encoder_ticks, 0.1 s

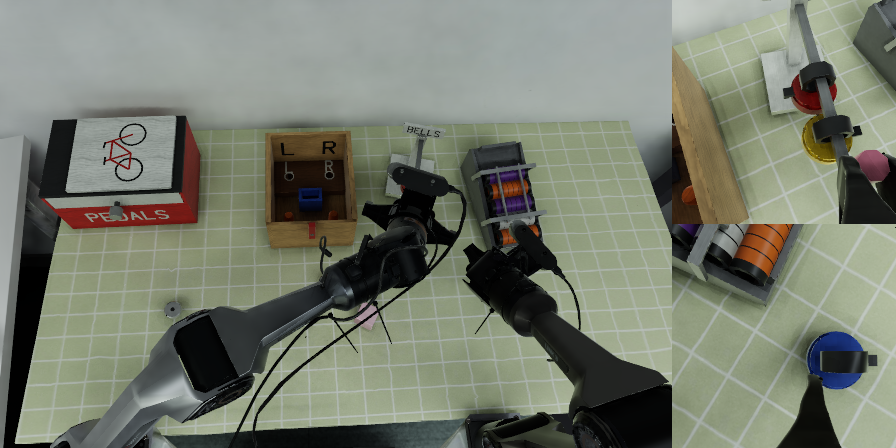R joints 14 82 -36 -36 45 97, 250 -332 89, 23 -37 -90, -85 -52 0, 52. L joints -64 132 -121 34 52 -53, 358 -181 163, 63 -27 -73, -40 -92 0, 14. Camera -1 -7 909, 41 -6 -91, -5 -100 4
2202,2977,1637,1639,2565,3152,52,1316,3545,673,2440,2639,1446,14

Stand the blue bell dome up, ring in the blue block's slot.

2202,2977,1637,1639,2565,3152,52,1314,3536,689,2447,2624,1438,6
